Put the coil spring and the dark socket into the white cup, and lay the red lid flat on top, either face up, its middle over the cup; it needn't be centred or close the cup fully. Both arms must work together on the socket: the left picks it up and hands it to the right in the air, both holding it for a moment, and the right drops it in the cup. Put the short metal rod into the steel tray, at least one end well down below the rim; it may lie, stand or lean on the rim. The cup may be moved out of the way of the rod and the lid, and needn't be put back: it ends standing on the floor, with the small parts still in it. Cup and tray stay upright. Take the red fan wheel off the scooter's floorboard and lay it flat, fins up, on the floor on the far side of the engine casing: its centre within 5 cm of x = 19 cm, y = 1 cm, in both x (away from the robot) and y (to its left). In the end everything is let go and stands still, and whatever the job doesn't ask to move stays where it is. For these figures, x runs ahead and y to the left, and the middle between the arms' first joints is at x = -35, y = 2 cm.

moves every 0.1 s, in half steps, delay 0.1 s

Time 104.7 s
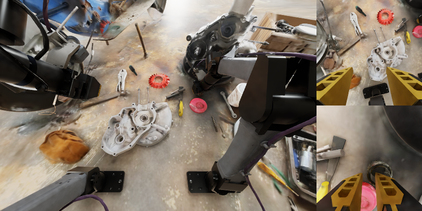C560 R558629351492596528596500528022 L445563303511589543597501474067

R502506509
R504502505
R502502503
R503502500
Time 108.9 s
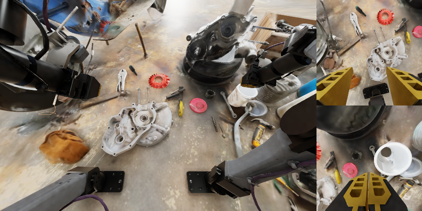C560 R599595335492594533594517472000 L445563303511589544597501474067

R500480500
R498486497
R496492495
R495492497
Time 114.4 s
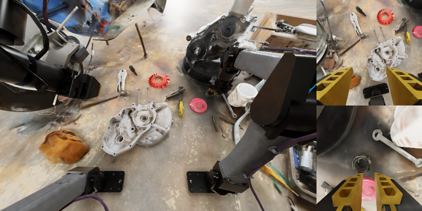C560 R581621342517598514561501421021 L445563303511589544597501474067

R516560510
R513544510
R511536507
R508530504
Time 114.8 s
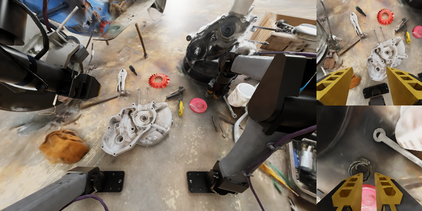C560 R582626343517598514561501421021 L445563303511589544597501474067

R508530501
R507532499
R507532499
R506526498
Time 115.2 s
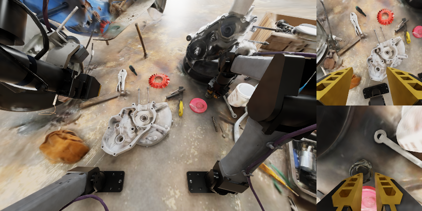C560 R582628344517597515561501421021 L445563303511589544597501474067

R503516498
R500504500
hold
hold
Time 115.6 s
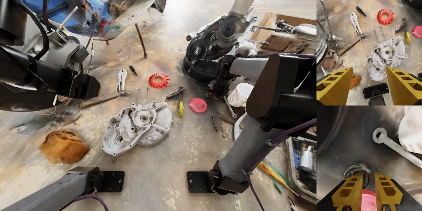C560 R583630343517598513562500421021 L445563303511589544597501474067

hold
hold
R498500501500500500479
R498500501500500500479
R498500501500500500492
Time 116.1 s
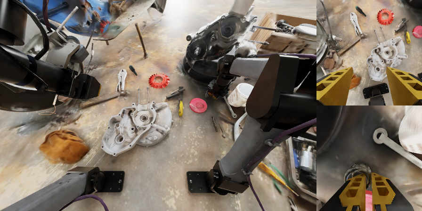C560 R583630343517598513562500421007 L445563303511589544597501474067

R498500501500500500494
R500500500500500500494
R500500500500500500494
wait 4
R499490498
R496480498
R495456494
R497432492
R515386490498496494495
R535344493499490488495
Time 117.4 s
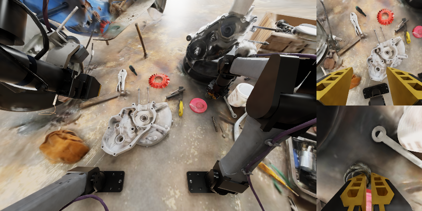C560 R583629342516598511562498421006 L445563303511589544597501474067

R563310489498484481495
R585300472493480475495
R607310452482476471495
R618324440474472467495
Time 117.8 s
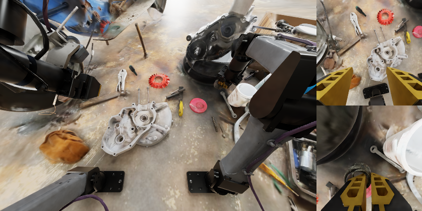C560 R591607346520597514567496426006 L445563303511589544597501474067

R622376435467470467495
R621438431457470470495
R599510432452474477495
R585544446457476480495
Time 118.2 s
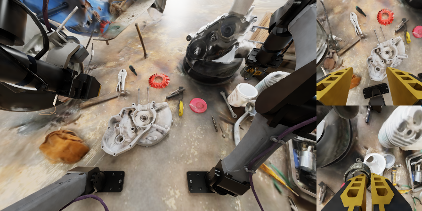C560 R611587342533594512573482434006 L445563303511589544597501474067

R553544464471482485495
R535538480483488488495
R523514500495492487495
R519494505502496486495
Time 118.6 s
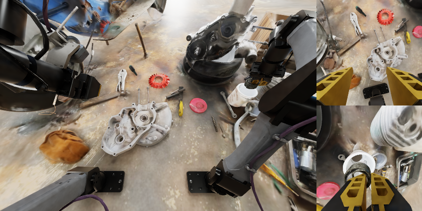C560 R618597335534594498578471445006 L445563303511589544597501474067

R518478504505498486495
R516478500503500488495
R513478497501500489495
R513476497501500489495
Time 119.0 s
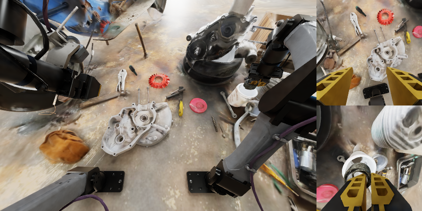C560 R619598336535594499578470446006 L445563303511589544597501474067

R510478497503500490495
R508480497502500493495
R504482499503500495495
R502482499
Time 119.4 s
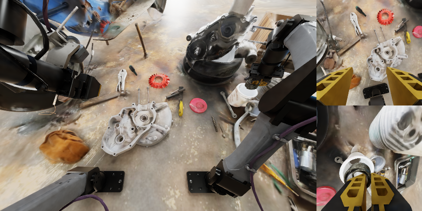C560 R620598336538592498577467446006 L445563303511589544597501474067

R500484497
R499484498
R499488498
R498494501
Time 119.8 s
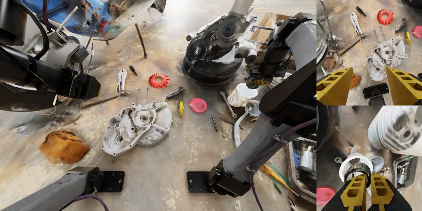C560 R620596335540592499577466446006 L445563303511589544597501474067

hold
hold
hold
R500520503
R500538503
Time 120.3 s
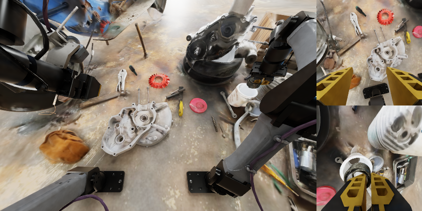C560 R620595335540592500577466445005 L445563303511589544597501474067

R500560503
R502568506
R504562512
R507556515508502497495
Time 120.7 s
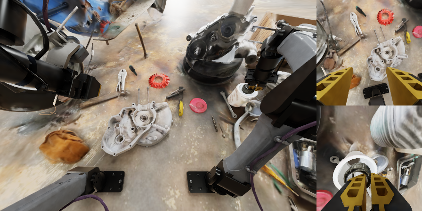C560 R620606334538592496577466447005 L445563303511589544597501474067

R505542516509502495495
R505534513508500497495
R504518512508500497495
R503506510506500498495
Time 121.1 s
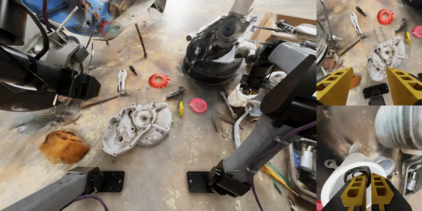C560 R620614335538592497577466446005 L445563303511589544597501474067

R502500509
R501498504
hold
hold
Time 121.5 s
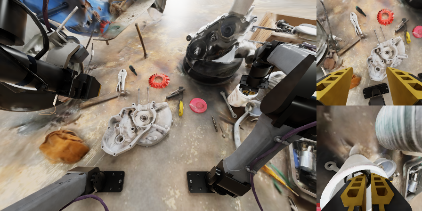C560 R620614336539592498577466446005 L445563303511589544597501474067

hold
R498500501502502499514
R497500500500500500509
R497500500500500500506
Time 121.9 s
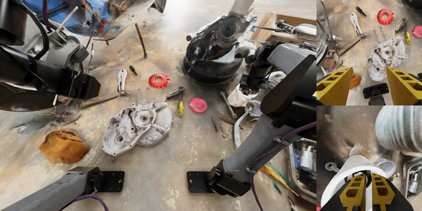C560 R620614336540592499577466446011 L445563303511589544597501474067

hold
R497506500
R499506498
R497506500
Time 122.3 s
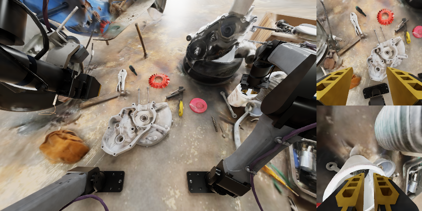C560 R620613336540592500577466445014 L445563303511589544597501474067

R497506500
R497506500
R499506498
R499506498
R499506498
R500504500
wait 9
R500484500
R500466500
R497430500
R495406494
R471418472496490508500
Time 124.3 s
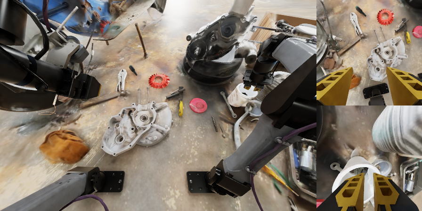C560 R621606338541591502576467445014 L445563303511589544597501474067

R447444448492480516500
R404484410491462527500
R372490394499448534500
R352502392511438537500
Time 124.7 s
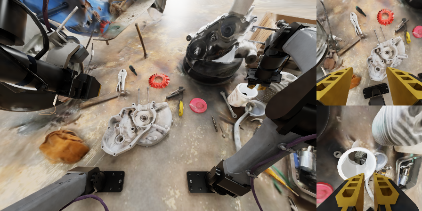C560 R614601328535594500583469453014 L445563303511589544597501474067

R350512412523434536500
R357542427526436533500
R363564435526438533500
R382572453525446529500
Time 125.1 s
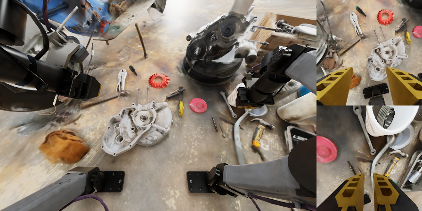C560 R590605306517598507596485477014 L445563303511589544597501474067

R400570466527454525500
R434554496526466517500
R456544512523476513500
R475520527522484508500
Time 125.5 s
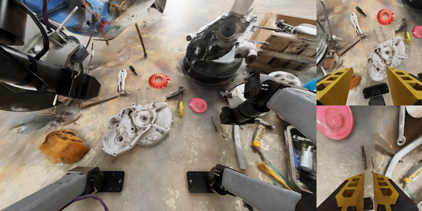C560 R576617296505599513600496495014 L445563303511589544597501474067

R483508526519488508500
R486498521516492508500
R485498514513492507500
R485500510511492507500
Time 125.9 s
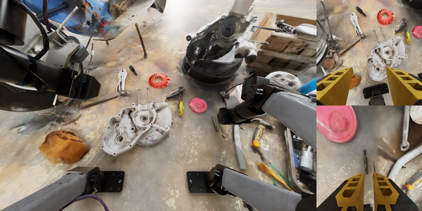C560 R576619298504598518600496498014 L445563303511589544597501474067

R485500507509494508500
R487498505508494507500
R492494506507496505500
R495496504
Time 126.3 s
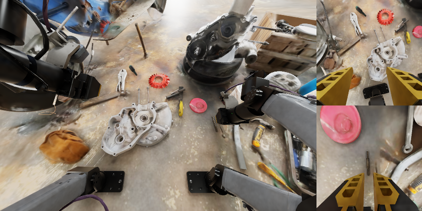C560 R574619299501598520600499501014 L445563303511589544597501474067

hold
hold
hold
hold
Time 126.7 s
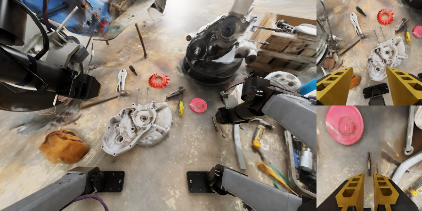C560 R573619300500598522600500502014 L445563303511589544597501474067

hold
R502522496499502498506
R503542495499502498506
R503558498
R507564505
R508558514
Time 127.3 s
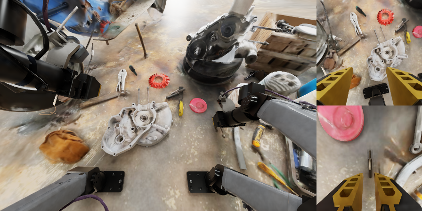C560 R573625298499598521600500502019 L445563303511589544597501474067

R508550517
R508536517
R508528514
R506526508
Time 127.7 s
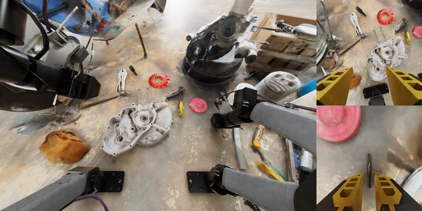C560 R573631299500597522600500502019 L445563303511589544597501474067

R504524505
R503520500
R502516499
R502514499
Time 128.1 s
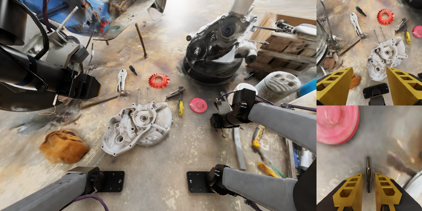C560 R574633300500597524600499502019 L445563303511589544597501474067

R502514496
R502514496494502499500
R502512496
R500506497
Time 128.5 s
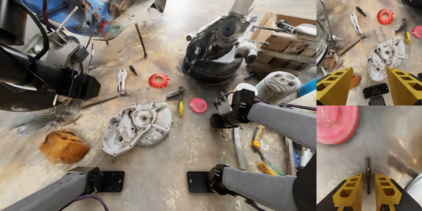C560 R574634300500597523600500502019 L445563303511589544597501474067

R502504499
R502504499
R502504499497502500480
R502504499497502500480
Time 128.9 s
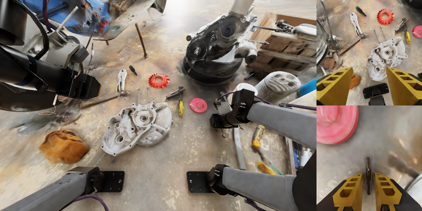C560 R574634300500597523600499502015 L445563303511589544597501474067

R500504497497502500490
R500504497497502500490
R500504497497502500490
R500504497
R500504497
R500504497
R500504497
R500504497
R500504497
R500504497
R500504497
R501494494
R501482494
R504460489
R510438487
R550418473503508500490
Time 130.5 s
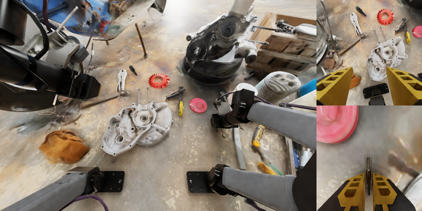C560 R573633300500598522600500502010 L445563303511589544597501474067

R587408462508512501490
R625414443510516503490
R632422432508512504490
R634428431511506504490
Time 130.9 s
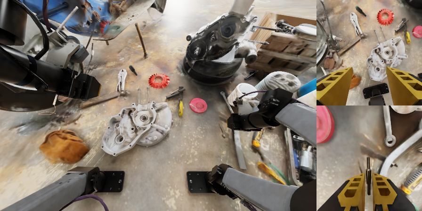C560 R591622293504597525599499487010 L445563303511589544597501474067

R635434435512502506490
R635448435512500506490
R634454438514500505490
R636456440515502503490
